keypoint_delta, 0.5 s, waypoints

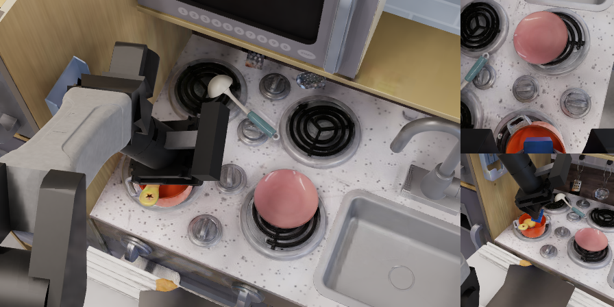R -84 813 399, 47 87 11, -14 19 -97, 27. Camera 918, 0 89 46, 100 0 0

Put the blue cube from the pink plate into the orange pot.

R501510513496506470503495522
